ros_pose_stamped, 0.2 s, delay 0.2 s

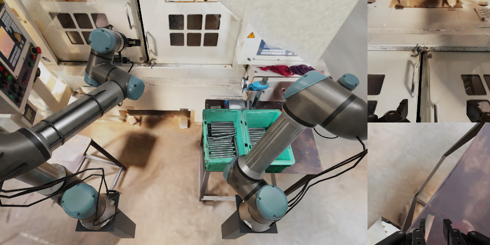R 483 -713 37, 3 8 -100, -52 85 5, 30. L 639 240 397, 78 0 -63, 0 100 1, 87. Camera -192 -21 1044, 54 0 -84, 1 -100 1
right_pose: {position: {x: 0.4834, y: -0.7131, z: 0.0366}, orientation: {x: -0.272, y: 0.961, z: 0.034, w: 0.023}}
right_gripper: {position: 0.0299}
left_pose: {position: {x: 0.6391, y: 0.2398, z: 0.3972}, orientation: {x: 0.002, y: 0.902, z: 0.004, w: 0.432}}
left_gripper: {position: 0.0875}

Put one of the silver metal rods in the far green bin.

right_pose: {position: {x: 0.4902, y: -0.7144, z: 0.0341}, orientation: {x: -0.288, y: 0.956, z: 0.044, w: 0.029}}
right_gripper: {position: 0.0290}
left_pose: {position: {x: 0.6390, y: 0.2398, z: 0.3974}, orientation: {x: 0.002, y: 0.902, z: 0.004, w: 0.431}}
